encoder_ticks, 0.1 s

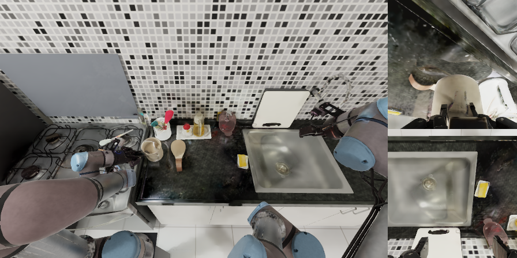R joints 45 -126 111 -95 -71 -41, 373 -397 451, 45 0 -89, 0 100 1, 87. L joints 101 -83 143 -180 -130 50, 436 374 176, 50 -57 -65, 76 65 2, 32. Camera -49 71 1006, 63 1 -78, 1 -100 0
2558,616,3316,971,1235,1578,87,3196,1099,3675,2,567,2615,32

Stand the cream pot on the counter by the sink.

2558,616,3316,971,1235,1578,87,3155,1082,3713,-13,553,2632,0
